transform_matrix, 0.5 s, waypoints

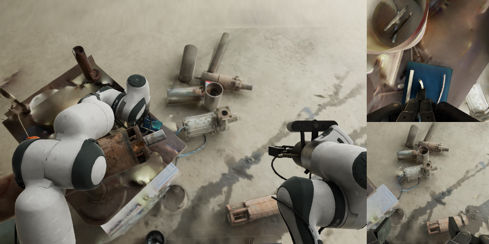R 348 -364 390, 47 1 -88, -2 -100 -2, 89. L 634 156 35, 1 8 -100, 97 -25 -1, 2. Camera 71 -13 1158, 44 -3 -90, -3 -100 1
right matrix: 0.884 -0.018 0.467 0.348 -0.027 -1.000 0.014 -0.364 0.466 -0.025 -0.884 0.390; gripper: 0.089
left matrix: 0.252 0.968 0.011 0.634 0.965 -0.252 0.077 0.156 0.078 -0.008 -0.997 0.035; gripper: 0.002

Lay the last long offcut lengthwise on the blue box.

left matrix: 0.255 0.967 0.023 0.630 0.963 -0.256 0.084 0.156 0.087 0.001 -0.996 0.042; gripper: 0.000
